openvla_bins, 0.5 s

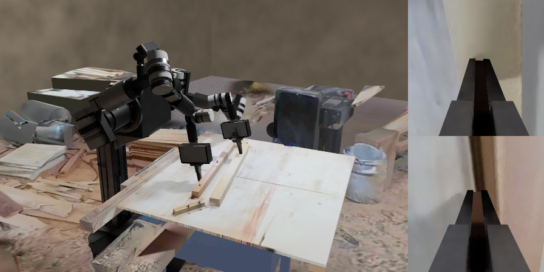R -20 194 1749, 15 95 27, 89 -2 -45, 0. L 192 81 1996, 22 95 23, -88 9 47, 0. Camera 809, 0 -94 -34

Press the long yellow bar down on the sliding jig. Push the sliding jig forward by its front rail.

146 131 120 128 128 128 0 146 130 121 128 128 128 0
